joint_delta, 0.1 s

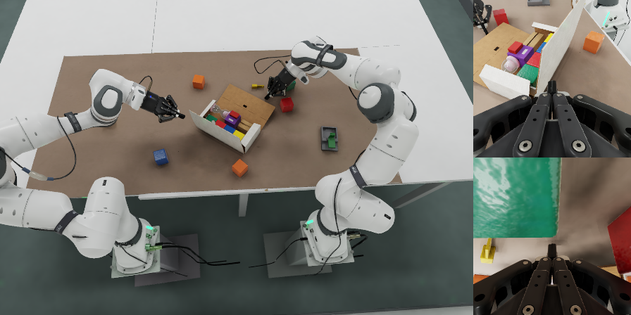R joints -37 48 49 -95 7 116 69, 605 -206 18, -27 62 -74, -92 -40 0, 0. L joints 82 64 -96 -142 9 134 81, 422 182 150, -17 -82 -55, -98 20 0, 1. Camera -234 -6 1111, 43 -3 -90, -5 -100 1

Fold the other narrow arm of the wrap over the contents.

R500500500500500500500499 L426497543560500506510499
